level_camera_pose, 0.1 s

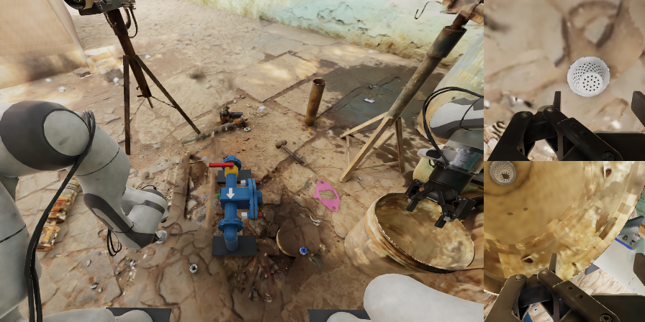R 546 543 227, -32 77 -55, 9 -55 -83, 81. L -399 845 294, 0 100 0, 49 0 -87, 76. Camera 919, 0 76 64, 100 1 0
R636636307468577445509445417081 L400711323500600500549500413076

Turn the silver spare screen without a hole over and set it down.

R637636307467577445510445417081
